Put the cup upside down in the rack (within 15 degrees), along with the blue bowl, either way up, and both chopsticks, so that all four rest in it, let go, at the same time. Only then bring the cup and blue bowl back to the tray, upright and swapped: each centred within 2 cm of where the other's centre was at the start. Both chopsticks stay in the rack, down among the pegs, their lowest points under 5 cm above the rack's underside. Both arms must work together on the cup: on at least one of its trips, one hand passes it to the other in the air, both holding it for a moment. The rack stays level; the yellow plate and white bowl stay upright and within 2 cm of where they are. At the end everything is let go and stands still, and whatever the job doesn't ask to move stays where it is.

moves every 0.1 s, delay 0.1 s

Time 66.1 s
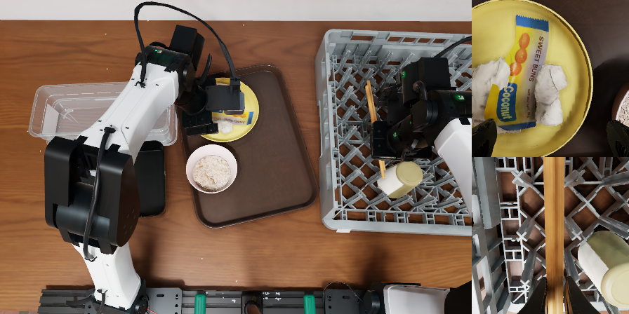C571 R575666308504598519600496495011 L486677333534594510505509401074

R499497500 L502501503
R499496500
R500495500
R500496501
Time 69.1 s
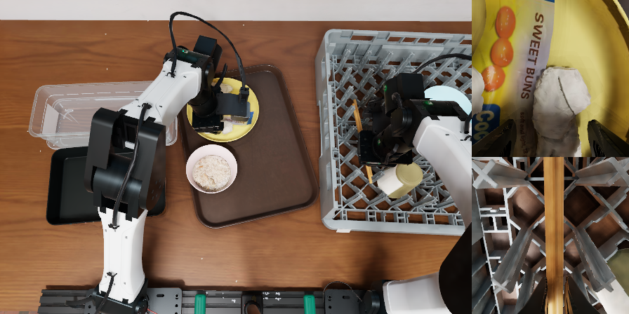C571 R575682309502599512600498495011 L486695336520598499501499400048

R500510496496500500500 L499501498
R500510496496500500500 L499501498
R500509497496500500500 L499501498
R500507497497500500500 L500501498
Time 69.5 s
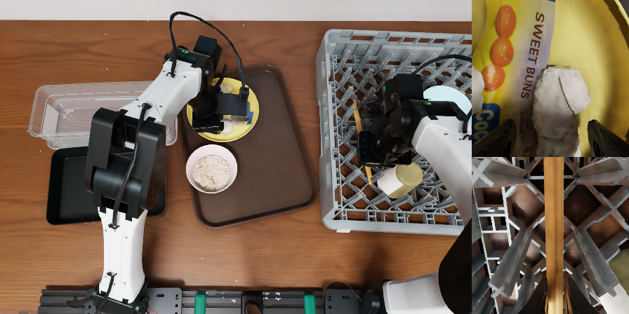C571 R574684309502599510600498495011 L486695336520598499502499400048

R500504498
hold
hold
hold
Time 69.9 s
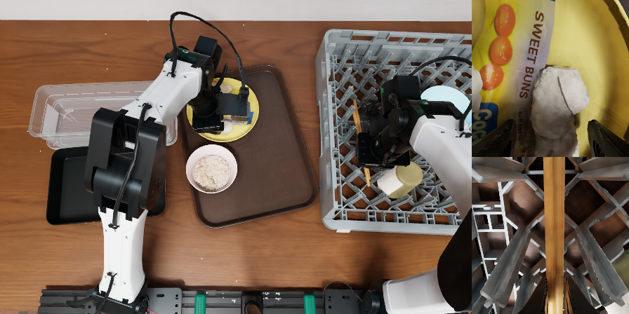C571 R574685308502600508600498496011 L486695336520598499503498400048

hold
R500500500500500500514
R500500500500500500508
hold
hold
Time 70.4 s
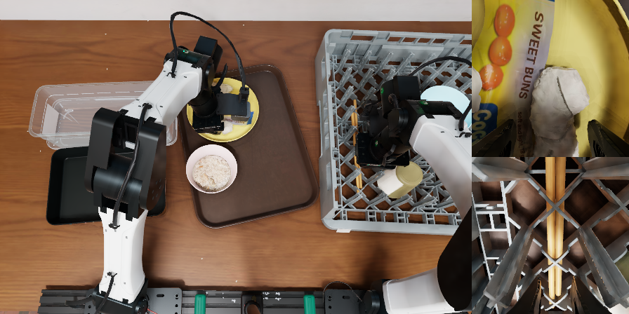C571 R574685308501600508600499496020 L486695336520598499503498400048

hold
hold
R501498500 L499500501
R501497500 L499500502
